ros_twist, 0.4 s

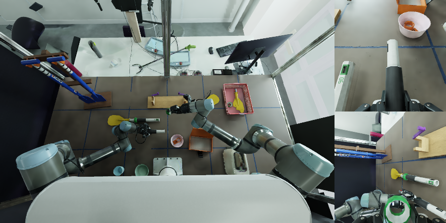R 471 -23 321, 2 87 -49, -1 -49 -87, 50. L 360 160 60, -1 -51 -86, -100 1 0, 37. Camera 152 -4 1276, 32 0 -95, -2 -100 -1

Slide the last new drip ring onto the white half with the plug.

right_twist: {linear: {x: 0.000, y: 0.000, z: 0.000}, angular: {x: 0.00, y: 0.00, z: 0.00}}
right_gripper: {position: 0.010}
left_twist: {linear: {x: 0.166, y: 0.031, z: 0.197}, angular: {x: -0.76, y: 0.02, z: -0.02}}
left_gripper: {position: 0.000}
